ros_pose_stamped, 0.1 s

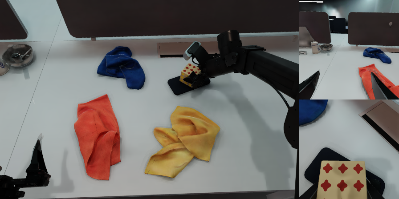R 554 -159 41, 41 52 -75, 78 -63 -1, 54. L 246 298 175, 100 0 1, 0 -100 1, 88. Camera 80 12 593, 56 -2 -83, -4 -100 0
right_pose: {position: {x: 0.5539, y: -0.1592, z: 0.0409}, orientation: {x: -0.845, y: -0.400, z: -0.318, w: 0.157}}
right_gripper: {position: 0.0544}
left_pose: {position: {x: 0.2460, y: 0.2977, z: 0.1746}, orientation: {x: 0.703, y: 0.003, z: 0.711, w: 0.000}}
left_gripper: {position: 0.0876}

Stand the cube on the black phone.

right_pose: {position: {x: 0.5540, y: -0.1592, z: 0.0379}, orientation: {x: -0.846, y: -0.401, z: -0.315, w: 0.157}}
right_gripper: {position: 0.0397}
left_pose: {position: {x: 0.2460, y: 0.2977, z: 0.1747}, orientation: {x: 0.703, y: 0.003, z: 0.711, w: 0.000}}
